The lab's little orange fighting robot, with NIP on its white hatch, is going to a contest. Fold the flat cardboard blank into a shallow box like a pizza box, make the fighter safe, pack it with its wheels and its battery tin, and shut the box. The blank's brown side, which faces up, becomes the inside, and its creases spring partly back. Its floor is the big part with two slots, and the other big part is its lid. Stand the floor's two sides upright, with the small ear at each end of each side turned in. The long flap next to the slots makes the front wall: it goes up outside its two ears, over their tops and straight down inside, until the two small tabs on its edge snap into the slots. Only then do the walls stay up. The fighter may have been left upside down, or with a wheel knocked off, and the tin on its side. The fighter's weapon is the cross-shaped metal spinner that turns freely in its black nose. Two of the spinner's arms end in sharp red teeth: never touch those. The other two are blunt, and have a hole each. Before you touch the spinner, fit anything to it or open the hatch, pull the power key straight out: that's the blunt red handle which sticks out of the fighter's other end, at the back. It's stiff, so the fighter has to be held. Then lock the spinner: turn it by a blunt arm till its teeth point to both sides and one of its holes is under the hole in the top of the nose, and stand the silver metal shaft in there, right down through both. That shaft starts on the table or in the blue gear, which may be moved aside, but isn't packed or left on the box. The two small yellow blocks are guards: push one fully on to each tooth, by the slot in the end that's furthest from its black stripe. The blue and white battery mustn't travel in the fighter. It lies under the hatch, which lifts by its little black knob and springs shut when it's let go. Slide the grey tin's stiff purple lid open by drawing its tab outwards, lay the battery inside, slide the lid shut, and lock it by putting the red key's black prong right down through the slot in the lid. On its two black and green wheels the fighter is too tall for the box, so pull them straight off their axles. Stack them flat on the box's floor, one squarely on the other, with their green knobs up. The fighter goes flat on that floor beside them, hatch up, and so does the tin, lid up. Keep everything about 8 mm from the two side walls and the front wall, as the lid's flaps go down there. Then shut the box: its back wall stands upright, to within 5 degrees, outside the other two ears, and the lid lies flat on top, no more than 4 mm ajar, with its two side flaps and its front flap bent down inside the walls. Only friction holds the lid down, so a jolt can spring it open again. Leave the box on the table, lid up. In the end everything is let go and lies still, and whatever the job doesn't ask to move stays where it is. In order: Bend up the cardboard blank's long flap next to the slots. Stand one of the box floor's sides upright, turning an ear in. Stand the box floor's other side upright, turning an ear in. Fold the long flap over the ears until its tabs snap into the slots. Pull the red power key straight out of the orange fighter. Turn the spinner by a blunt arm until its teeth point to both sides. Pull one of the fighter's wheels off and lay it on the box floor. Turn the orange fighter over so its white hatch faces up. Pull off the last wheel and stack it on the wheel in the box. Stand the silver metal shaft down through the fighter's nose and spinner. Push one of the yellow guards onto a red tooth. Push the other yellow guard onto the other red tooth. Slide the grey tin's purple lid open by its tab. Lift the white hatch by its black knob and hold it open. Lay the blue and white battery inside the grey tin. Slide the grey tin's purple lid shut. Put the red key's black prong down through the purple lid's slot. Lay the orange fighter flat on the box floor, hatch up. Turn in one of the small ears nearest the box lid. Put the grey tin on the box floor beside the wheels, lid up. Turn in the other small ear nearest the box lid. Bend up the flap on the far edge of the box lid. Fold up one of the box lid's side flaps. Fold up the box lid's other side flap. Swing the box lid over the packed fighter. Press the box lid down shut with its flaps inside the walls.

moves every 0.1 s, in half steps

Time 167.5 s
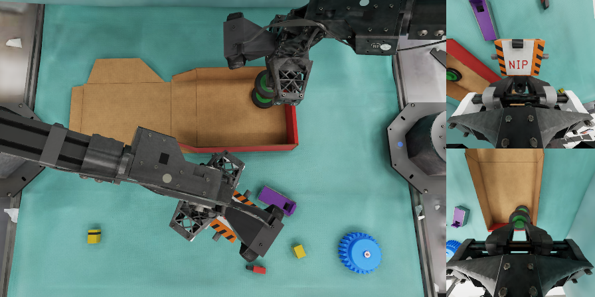C577 R527638315493600505497495600022 L494645260501600497434498425028

R507530523490502474490 L492528488500602500490
R504534513496500487490 L490530486500602500490
R503538503 L490534488500600500490
R502540501 L490538488498600501490
R508528498 L493548490498564501490
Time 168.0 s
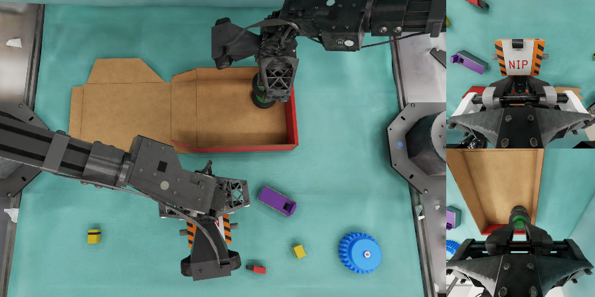C577 R526645318500600503498497600022 L493651261499600498400499493028

R512516497 L495560491498526501490
R512506497 L495568491498506501490
R512504497 L496572493
R512504497 L495554491
R512504497 L495538491
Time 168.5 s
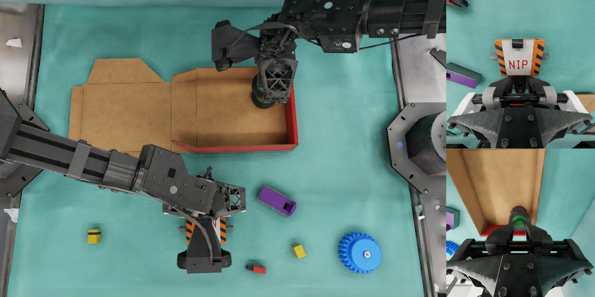C577 R526646318500600503497497600022 L493662261499600498400499499028

R512502497 L496526493
R508502498 L496522493
L493516491
L493512491
L494512493
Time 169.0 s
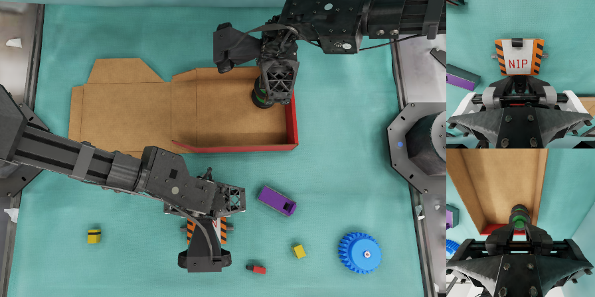C577 R527647317502600502497498600022 L493664260500600498400500499028

L494512493
L494512493
L492512494
L492512494
L492512494
R498504501 L492512494
R498510499 L494512493
R498514499 L494512493
R499520498 L492512494
R499524498 L494512493
R501526498 L494512493
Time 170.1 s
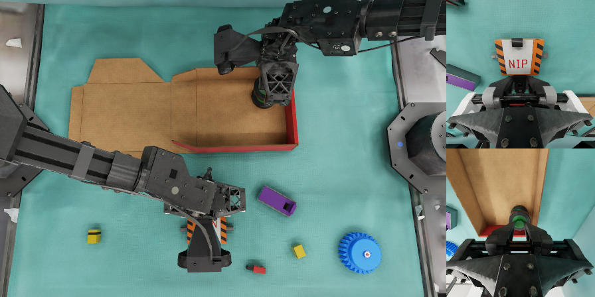C577 R527649317501600503497497600022 L493664260500600498400500499028

R501520498 L492512494
R499520498 L494512493
R499522498 L494512493
R501522498 L494512493
R501520498 L494512493
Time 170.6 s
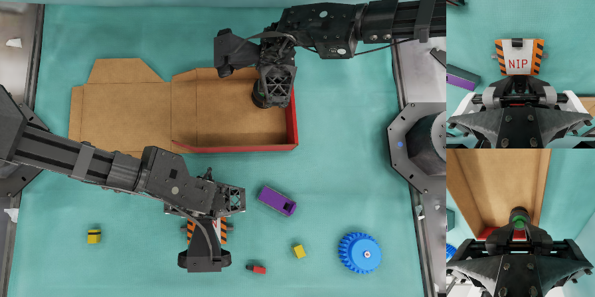C577 R527652317501600503497497600022 L493664260500600498400500499028

R501520498 L494512493
R499522498 L494512493
R499520498 L494512493
R501516498 L494512493
R499512498 L494512493
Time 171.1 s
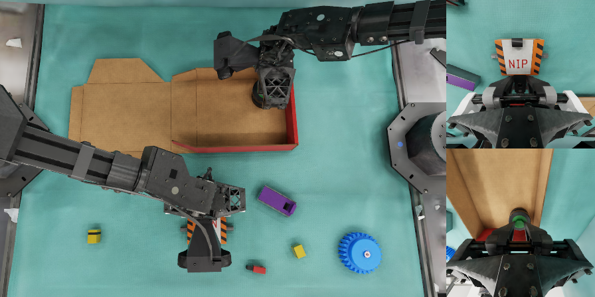C577 R527653317501600503497497600022 L493664260500600498400500499028

R500500500500500500490 L494512493
L494512493
L494512493
L494512493
R500502500500500500514 L494508493
R500502500500500500511 L494508493
R500502500500500500509 L494506493501502502514
L492506494501502502506
R501466498 L492506494499502502509
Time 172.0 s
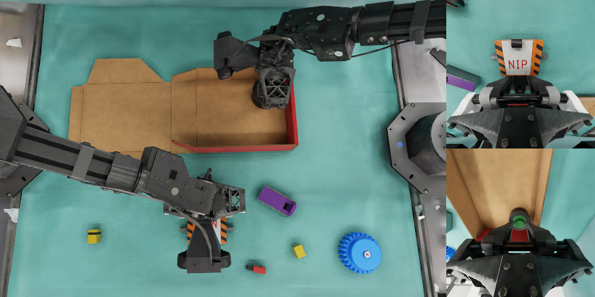C577 R527653317502600503497497600032 L493664260500600498400500500036

R503432495 L494506493
R514420469501488502500 L495462495
R519422443502476506500 L493418498
R539448404501460504508 L479388491503514495500
R556470374500450500508 L466380483506528486500
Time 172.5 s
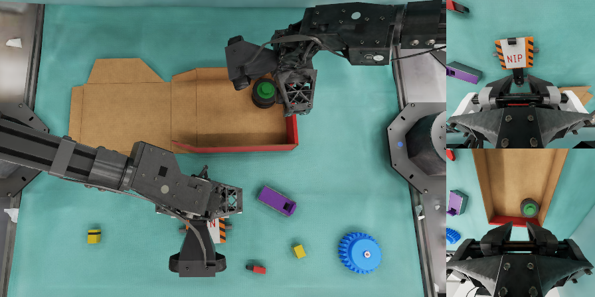C577 R534641307501600503483497598037 L490653260498600499400499504038

R563482364500448500509 L425410471515558479500
R567488363500448500505 L388442465522580475500
R570492366500448500507 L371466462525594472500
R568494366500446500505 L365478463525596472500
R568498366500446500508 L364492466525596472506
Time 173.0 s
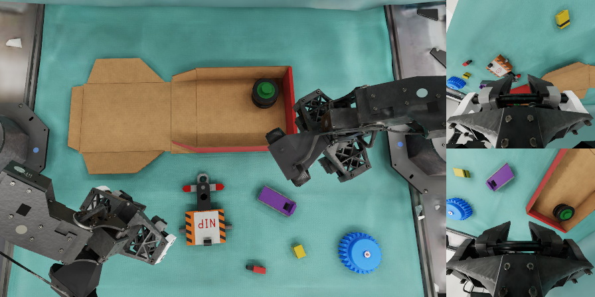C577 R548638280500600503450497586047 L469642253518598509418510556038

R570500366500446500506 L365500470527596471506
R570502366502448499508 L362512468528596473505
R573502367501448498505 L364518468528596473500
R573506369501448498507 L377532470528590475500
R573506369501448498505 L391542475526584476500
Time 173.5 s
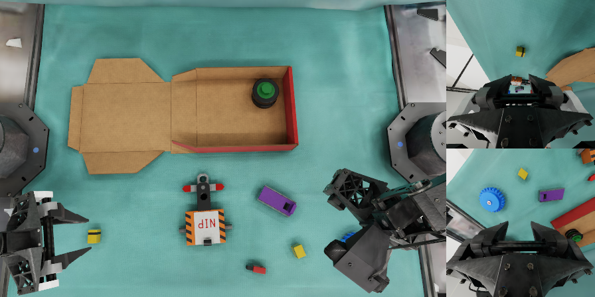C577 R566638249498600503417497556059 L438643244546589503484505599044

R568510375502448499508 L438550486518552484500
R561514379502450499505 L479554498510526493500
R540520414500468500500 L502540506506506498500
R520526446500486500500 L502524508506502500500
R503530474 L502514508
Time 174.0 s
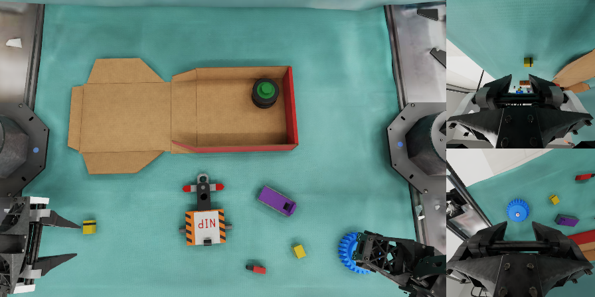C577 R577641232498600502405497532065 L433649241551586498503501600044

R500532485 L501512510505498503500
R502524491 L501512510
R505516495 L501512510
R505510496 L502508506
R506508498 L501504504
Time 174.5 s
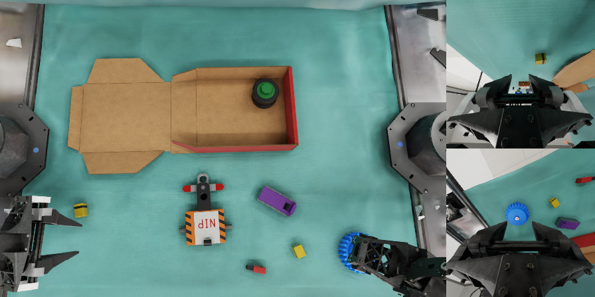C577 R576644230497600502406497533065 L433650242550586500501499600044

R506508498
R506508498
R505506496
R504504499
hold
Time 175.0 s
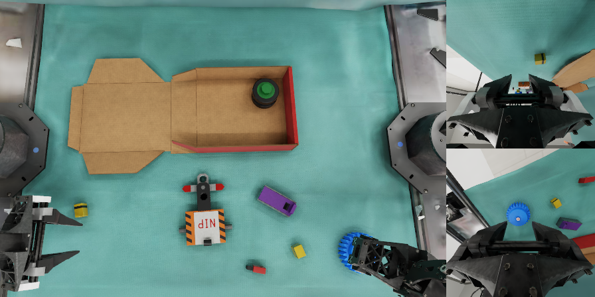C577 R577645230498600503405497532065 L433651242550586500501499600044

hold
hold
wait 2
R502512501500500500479 L488506522500490500500
R505526505500500500479 L476514546500478500500
R508532506500498500471 L469518559500472500500
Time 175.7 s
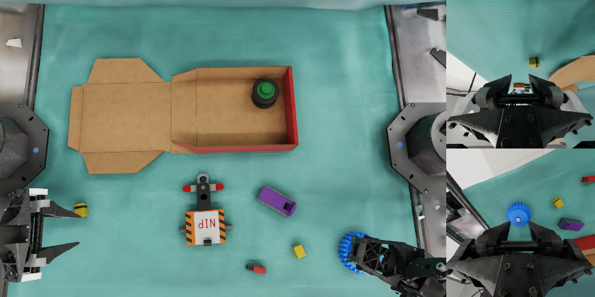C577 R577647230498600503405497533046 L431652246550587503495499600044

R507530504500498500482 L468518555499474498500
R507522502500498500490 L477512538501484498500
R504514501 L487516527502490499500
R502512499 L492522523500492500500
R502508499 L494518516
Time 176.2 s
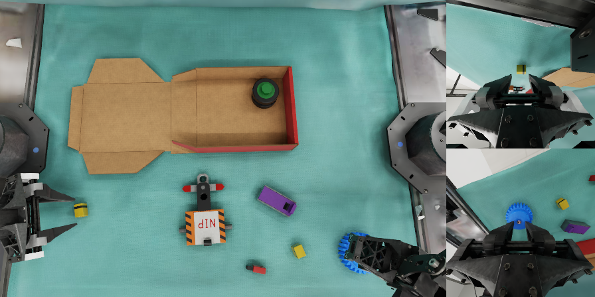C577 R578651231498600503405497532028 L427656255549586510481499598044

R500508500 L500520508
R501508502 L505522505
R502508499 L507522504
R502506499 L505514505
R500504500 L505514503
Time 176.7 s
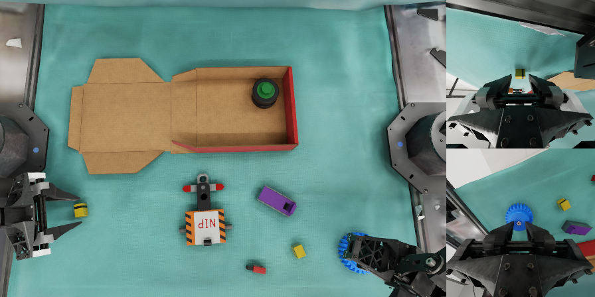C577 R578653231498600503405497532028 L428660255549586510480500598044

R500504500 L505516503
R502506499 L505518505
R500506500 L505516505
R500506500 L503514503
R502504501 L501508504
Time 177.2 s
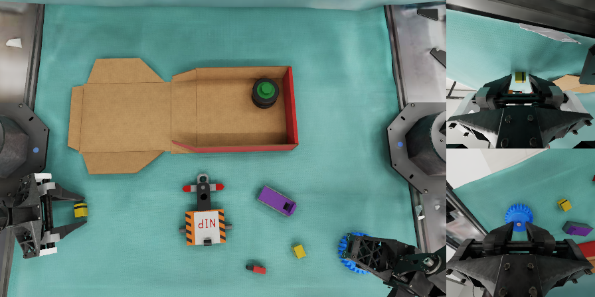C577 R578654231498600503405497532028 L429663255549586510481499598044

R500502500 L499504504
hold
hold
hold
L499502504
hold
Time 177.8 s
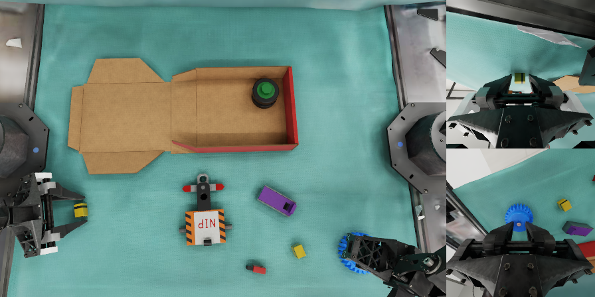C577 R578654231498600503405497532028 L429663256549586511480499598044

hold
hold
hold
R502500499500500500490 L500500500500500500470
R504500501500500500490 L500500500500500500470
R502500501500500500476 L500500500500500500481
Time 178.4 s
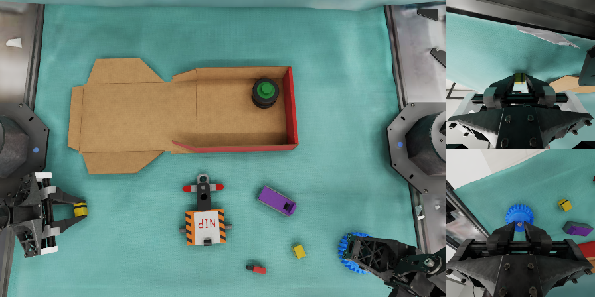C577 R578654231498600503405497532016 L429663256549586511480499598026

R502498499500500500480 L500500500500500500489
R501498502500500500489 L500500500500500500489
R501500502500500500489 L500500500500500500489
R501500502502500499489
hold
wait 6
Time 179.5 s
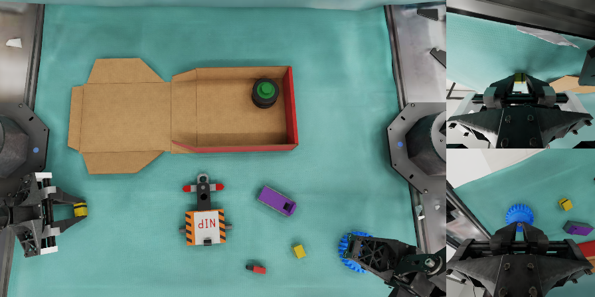C577 R579654231498600503405497532012 L429663256549586511480499598026

hold
hold
R499490498 L506474498
R499482498 L510448499
R499466498 L519442493487490506490
R496448493 L522446483475478513490
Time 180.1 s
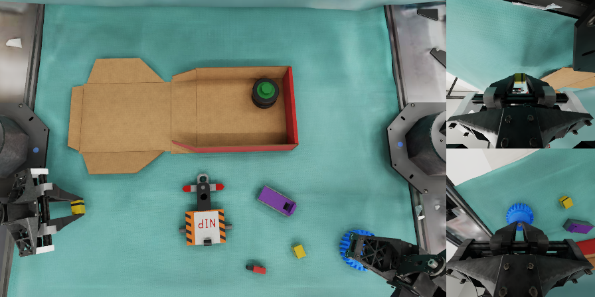C577 R579651232499600505405498532012 L430656257546588510479500598026

R493436491495500504490 L531460477460466522490
R493430491495500504490 L535468469452458528490
R481434497 L538474466444454530490
R465440502497498503490 L542474463442454531490
R426458517497492503490 L543474461442452529490
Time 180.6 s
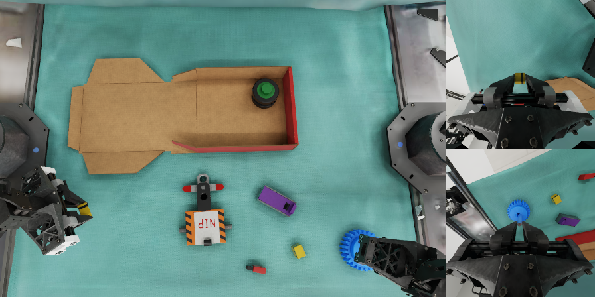C577 R577640232499600505404498529012 L436653255525596490449521583026

R390472529495488504490 L545474460442450529490
R366484540497488503490 L545478460442450529490
R359490544498488501490 L547480462442450531490
R357492545498486501490 L548484464442450531490
R357492545499486502490 L551486467442452531490
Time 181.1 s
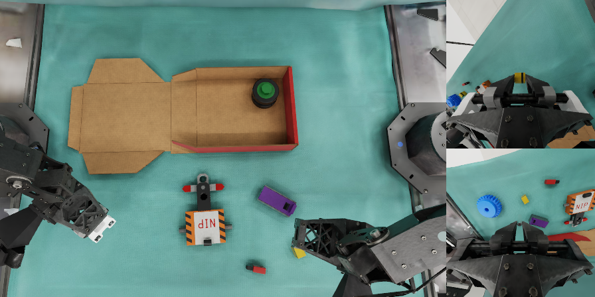C577 R553638240499600504402498518012 L441652250510592462420531552026

R357492545497486503490 L551488467444452528490
R357492545497486503490 L551492467444452528490
R357490547497486503490 L553494468444452528490
R357490547499486502490 L554496470444452530490
R357486547499484502490 L553498473446454530490
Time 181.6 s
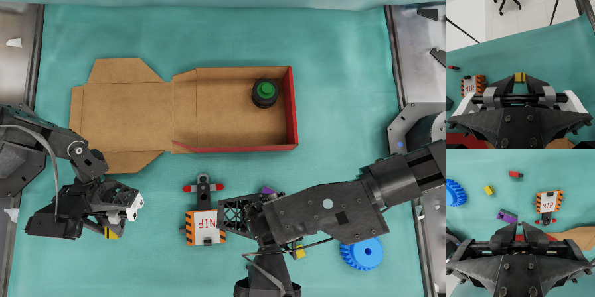C577 R520639251499600503400498503012 L448656245508570429402517505026

R356486549497484503490 L553498473446454528490
R371488545497486505490 L546508479456464521490
R387490540497488505490 L539516483466474514490
R425498528497494505490 L528524490480486504490
R455504517 L523530493491492496490
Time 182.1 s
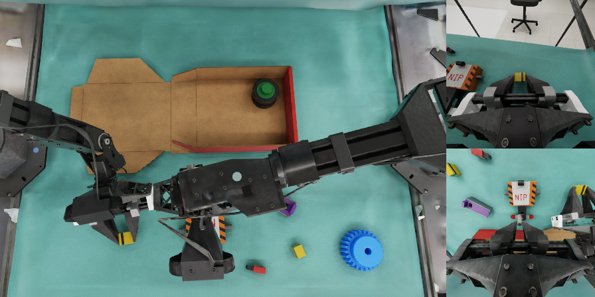C577 R498642259499600503400499494012 L453662241515553417402500482026

R477508508 L518522497496496495490
R487510504 L515510496496498495490
R488500503497500505490 L515502496498500494490
R493492504 L515500496498500492490
R495490505 L512500499498500494490
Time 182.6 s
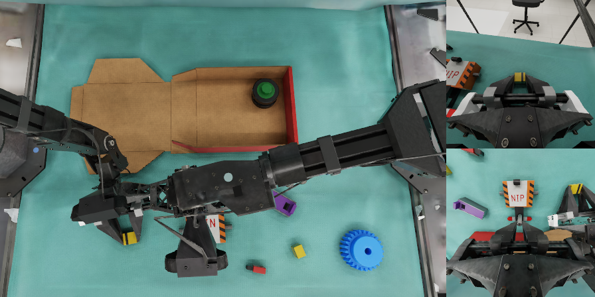C577 R497645259499600503400499494012 L453665241516552416402500481026

R495484504 L510498497
R495484504 L510498499
R495484505 L508498500
R495484505 L508498500
R497486503 L510498499
